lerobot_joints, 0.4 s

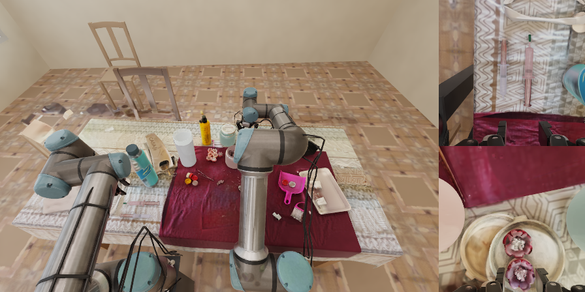R joints 86 -44 66 -112 -90 11, 775 -175 36, 0 -1 -100, 27 96 -1, 37. L joints 101 -114 122 -95 -102 101, 284 385 231, 0 -21 -98, 100 0 0, 38. Camera -78 -31 929, 64 3 -77, 1 -100 -3
{"right_j1.pos": 86.0, "right_j2.pos": -43.8, "right_j3.pos": 66.1, "right_j4.pos": -112.3, "right_j5.pos": -90.4, "right_j6.pos": 11.4, "right_grip.pos": 42, "left_j1.pos": 100.7, "left_j2.pos": -114.0, "left_j3.pos": 121.6, "left_j4.pos": -95.2, "left_j5.pos": -101.7, "left_j6.pos": 101.1, "left_grip.pos": 44}

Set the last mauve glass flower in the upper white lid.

{"right_j1.pos": 86.2, "right_j2.pos": -47.2, "right_j3.pos": 64.2, "right_j4.pos": -107.0, "right_j5.pos": -90.3, "right_j6.pos": 6.7, "right_grip.pos": 52, "left_j1.pos": 100.7, "left_j2.pos": -114.0, "left_j3.pos": 121.6, "left_j4.pos": -95.2, "left_j5.pos": -101.7, "left_j6.pos": 101.1, "left_grip.pos": 43}
